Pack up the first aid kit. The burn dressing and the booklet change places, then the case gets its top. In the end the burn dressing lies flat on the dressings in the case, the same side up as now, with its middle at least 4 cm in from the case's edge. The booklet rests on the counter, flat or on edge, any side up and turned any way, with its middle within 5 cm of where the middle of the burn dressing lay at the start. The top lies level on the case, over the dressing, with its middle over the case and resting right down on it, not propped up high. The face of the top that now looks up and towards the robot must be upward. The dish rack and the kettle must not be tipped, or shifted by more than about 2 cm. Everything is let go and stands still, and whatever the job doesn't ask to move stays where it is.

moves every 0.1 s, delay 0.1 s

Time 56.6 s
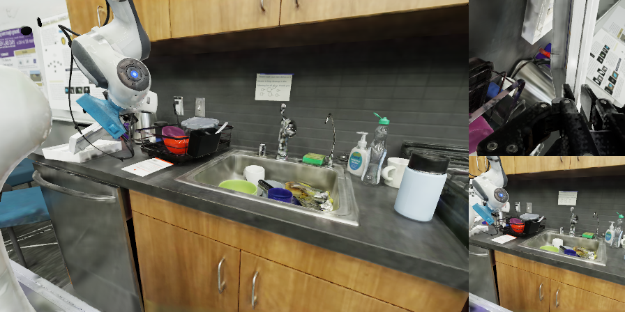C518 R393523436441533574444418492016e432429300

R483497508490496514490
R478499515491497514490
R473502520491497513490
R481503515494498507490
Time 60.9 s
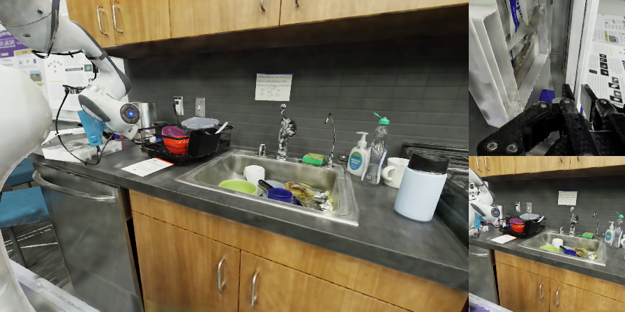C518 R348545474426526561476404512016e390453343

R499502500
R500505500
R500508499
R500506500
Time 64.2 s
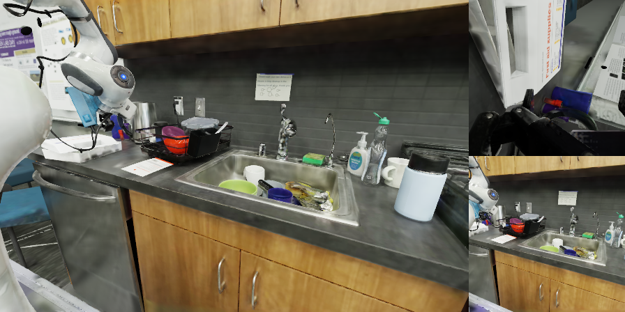C518 R357530458431544558462411523088e403437326

R501506498
hold
R500497500
hold
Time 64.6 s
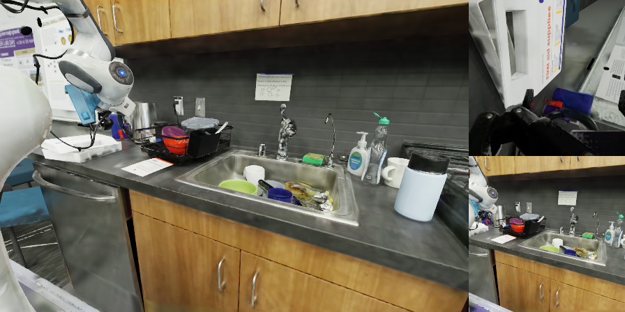C518 R357530457431545557461411524088e404436325

hold
hold
hold
hold
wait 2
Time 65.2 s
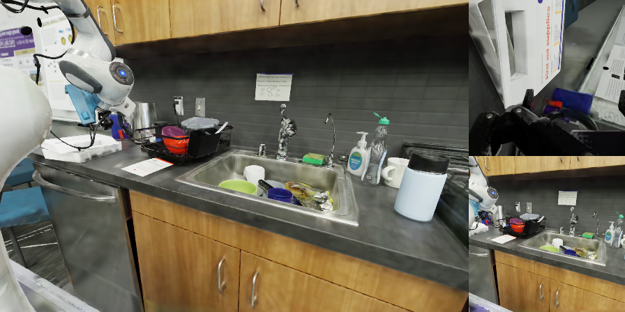C518 R357530457431545557462411524088e404436325

hold
hold
hold
hold
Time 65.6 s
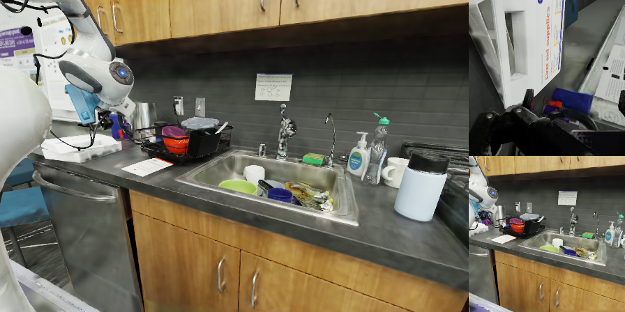C518 R357530457431545557462411524088e404436325

hold
hold
hold
hold
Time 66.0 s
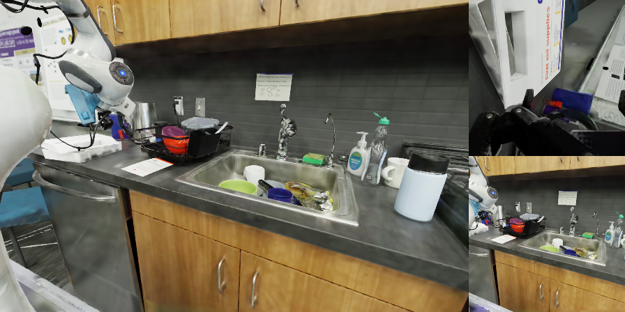C518 R357530457431545557462411524088e404436325

done
